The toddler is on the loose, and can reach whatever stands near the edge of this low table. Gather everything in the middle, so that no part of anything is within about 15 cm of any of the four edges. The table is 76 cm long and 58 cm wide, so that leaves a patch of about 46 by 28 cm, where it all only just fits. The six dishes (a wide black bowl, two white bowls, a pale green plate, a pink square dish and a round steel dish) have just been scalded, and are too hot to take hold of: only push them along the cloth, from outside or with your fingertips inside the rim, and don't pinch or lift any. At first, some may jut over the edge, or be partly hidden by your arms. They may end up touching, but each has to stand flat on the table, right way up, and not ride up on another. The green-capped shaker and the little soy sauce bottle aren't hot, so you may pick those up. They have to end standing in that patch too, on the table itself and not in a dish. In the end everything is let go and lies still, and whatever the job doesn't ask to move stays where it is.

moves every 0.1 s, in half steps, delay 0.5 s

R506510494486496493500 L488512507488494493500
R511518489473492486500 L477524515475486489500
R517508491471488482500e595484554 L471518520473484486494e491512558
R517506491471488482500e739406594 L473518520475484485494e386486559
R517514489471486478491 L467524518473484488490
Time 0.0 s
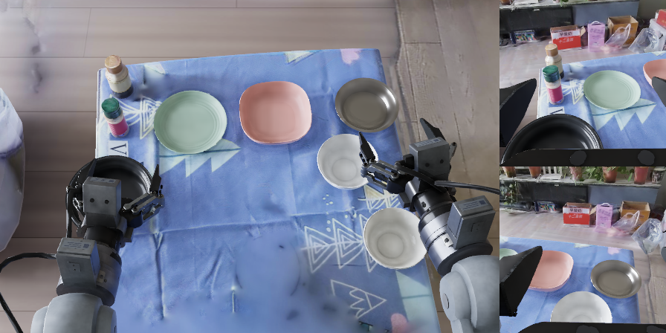C564 R551699365477525594597500524099e582698207 L450709355508530595600501491098e445702196

R517532479463482474491e754300641 L467532516469486490493e321440584
R525538477462480470486e690292639 L469530518469486490489e363440590
R533534480466480470491e625304625 L465528520471486490492
R533528486472480472486 L469528520471486488489
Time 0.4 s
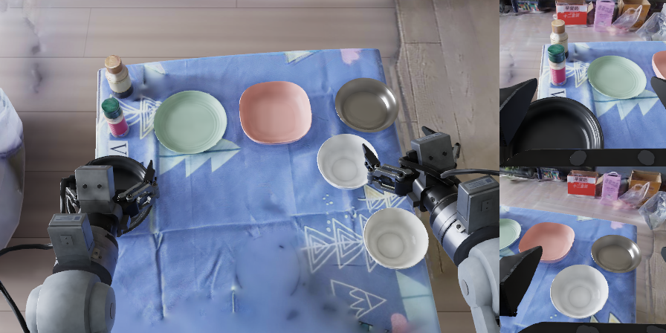C564 R553703363474544586596499529099e595693214 L446713357503544590600491501096e442702204

R523528485473480476490 L467528518471484488493e451458579
R525528487475480477486 L463526520471484490489e457456578
R527530484475478477490 L463528520471484490492
R531532482473474474486e491358582 L463528520471482488495
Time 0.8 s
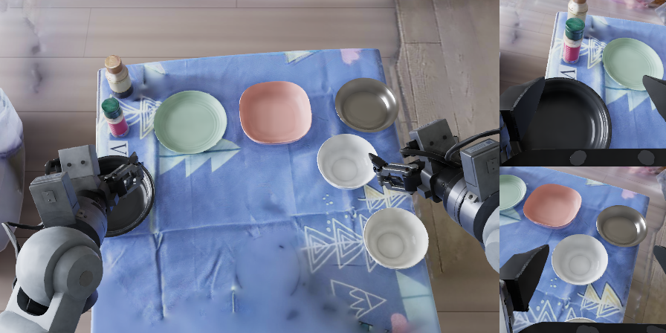C564 R555707359472565570591494542087e636663238 L440719360500562578597482515084e412693219

R541534480472472472490e479350585 L465528518471482486500e484462569
R547536483472468470486e467356584 L465528518471484488500e482456569
R551534483474466468490e455366582 L457528520471484490500
R559532487478464469489e454390569 L459530520471482488500
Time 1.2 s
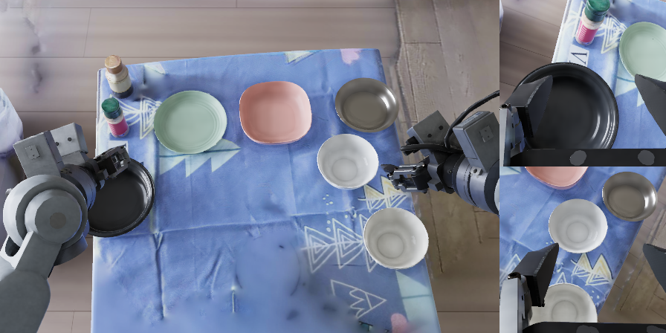C564 R557712357473580554583490555071e644635255 L435724364499578563593478529072e404685235

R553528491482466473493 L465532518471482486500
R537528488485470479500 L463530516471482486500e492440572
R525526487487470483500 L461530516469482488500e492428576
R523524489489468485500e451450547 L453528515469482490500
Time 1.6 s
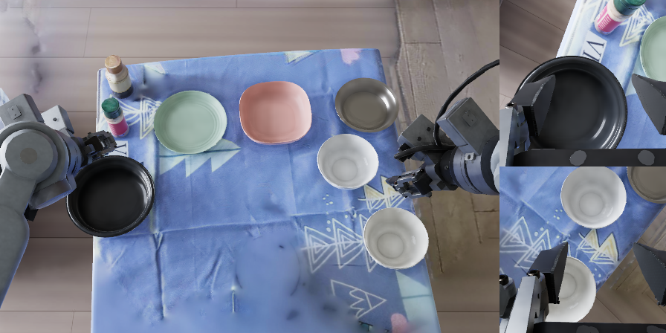C564 R559717352476590536570491571056e641616269 L430729367502589545587476544069e402678249

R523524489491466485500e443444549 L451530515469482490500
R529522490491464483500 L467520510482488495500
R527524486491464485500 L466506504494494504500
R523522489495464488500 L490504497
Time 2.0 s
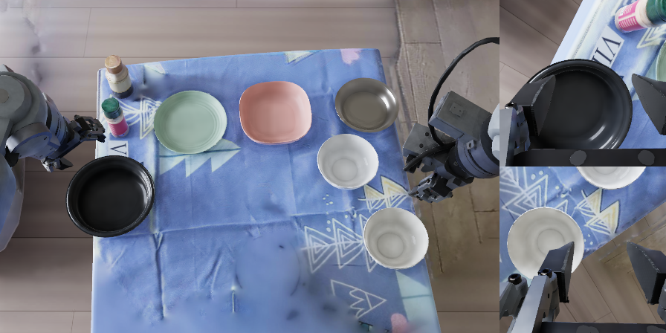C564 R566722349484597520551490586047e633603279 L426734370508595529580477556069e401671261

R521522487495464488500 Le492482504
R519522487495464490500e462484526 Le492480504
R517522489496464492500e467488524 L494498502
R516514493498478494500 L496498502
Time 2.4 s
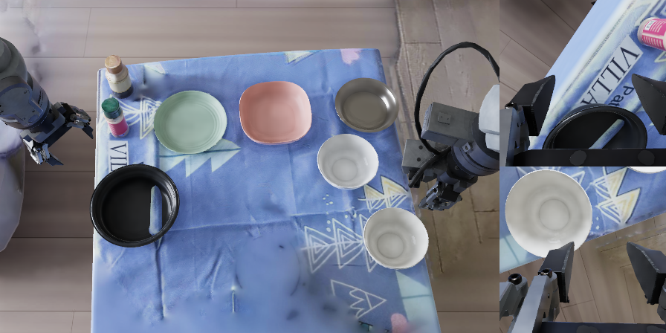C564 R570727346490599509527494596047e624594288 L420739373513599512572483567069e401654276

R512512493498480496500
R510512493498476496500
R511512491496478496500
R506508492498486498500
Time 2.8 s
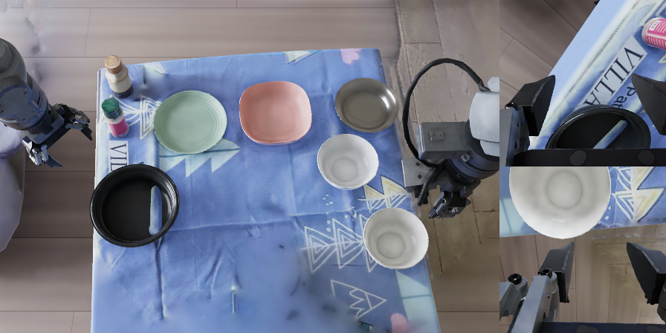C564 R573732343496600503497496600047e616592293 L419739373512599511572484567069e400652276

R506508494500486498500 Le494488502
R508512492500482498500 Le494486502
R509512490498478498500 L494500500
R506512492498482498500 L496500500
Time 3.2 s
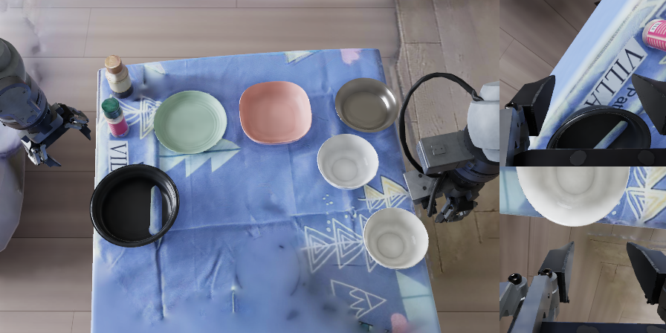C564 R576735342499600502480498598047e613591295 L419739373512599511572484567069e400651276

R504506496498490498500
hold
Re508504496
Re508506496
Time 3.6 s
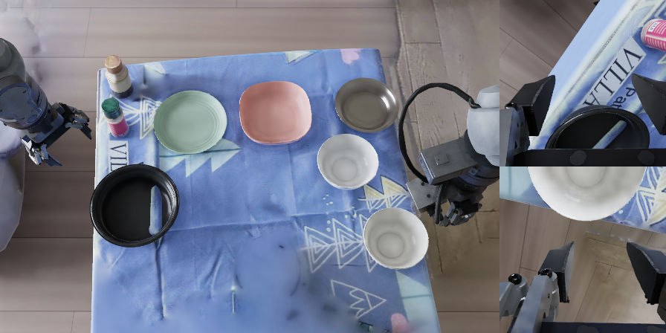C564 R577736341500600502469498595047e612591296 L419739373512599511572484567069e400650277

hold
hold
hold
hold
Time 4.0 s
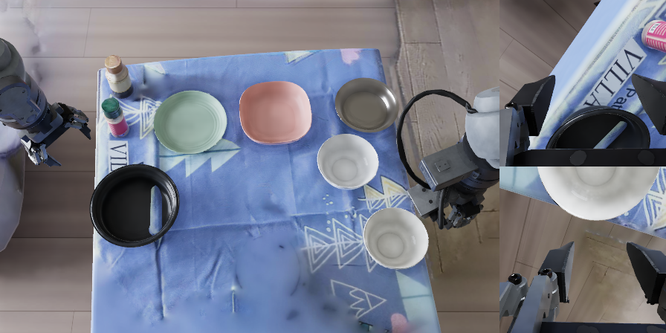C564 R578737340501600501463500593047e611591297 L419739373512599511572484567069e400650277

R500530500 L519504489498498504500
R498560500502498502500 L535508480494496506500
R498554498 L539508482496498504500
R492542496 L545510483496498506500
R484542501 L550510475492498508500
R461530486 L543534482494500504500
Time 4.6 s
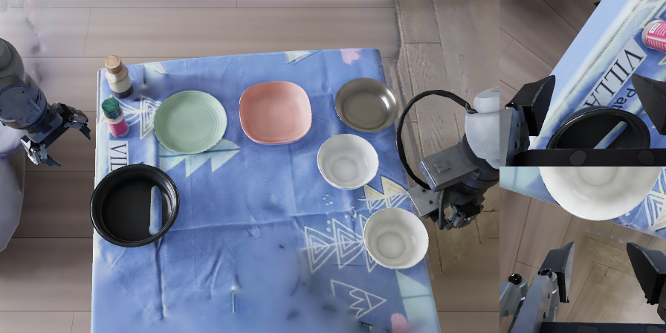C564 R578738341501600501463500593047e612592297 L419739373511599511571484568069e400650277

R439510476 L522556495
R441498481 L498552494
R439500476e492512508 L498536492
R437502474e489516509 L510528497
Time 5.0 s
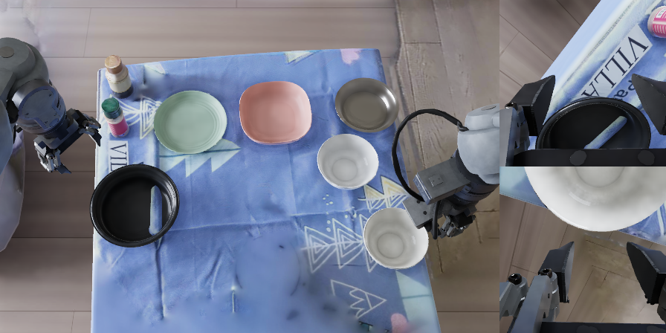C564 R578747340500600502462499593047e611598299 L423740370507599508569489571069e400651277

R430500470 L514528493
R430500470 L528518474
R428500470 L542506460
R432500470 L548502459
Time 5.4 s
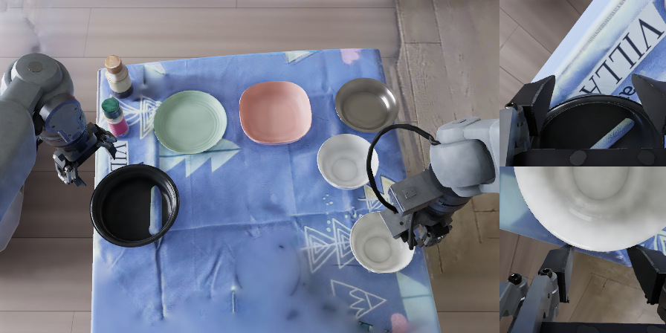C564 R569751337501600502462499593047e606601302 L428749367506600506569492572069e404654278

R434500470 L555500455
R432500472 L557500449
R432500472 L557500451
R445500477 L559500449
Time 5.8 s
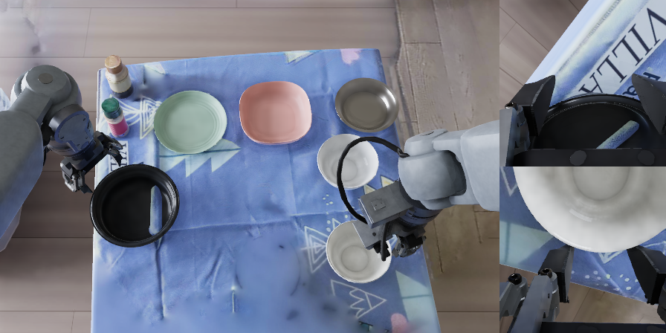C564 R557751332501600502463499593047e603603304 L431753365505600506569492572069e403656276

R457500481 L557498447
R463500484e463494512 L555500449
R484474499e478466505 L553500451
R509446515 L551500451
